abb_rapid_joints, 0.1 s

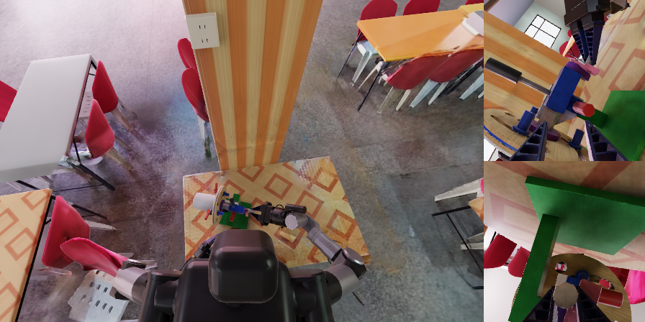R joints -22 -49 42 -96 -89 31 15, 370 -66 121, 34 68 -65, -94 22 -26, 19. L joints -18 51 -98 -88 -117 74 1, 227 99 162, 71 -70 6, -33 -41 -85, 35. Camera 37 -32 1314, 48 2 -88, 0 -100 -2
T_ROB_R: MoveAbsJ [-22.5,-48.9,41.9,-95.6,-89.2,30.6,14.8], vmax, fine, tool0;
T_ROB_R: g_MoveTo 18.8;
T_ROB_L: MoveAbsJ [-17.7,51.2,-97.7,-88.2,-116.6,73.9,0.7], vmax, fine, tool0;
T_ROB_L: g_MoveTo 35.4;

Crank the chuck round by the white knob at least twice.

T_ROB_R: MoveAbsJ [-21.7,-49.2,42.4,-96.7,-88.5,30.3,15.4], vmax, fine, tool0;
T_ROB_R: g_MoveTo 8.3;
T_ROB_L: g_MoveTo 36.1;
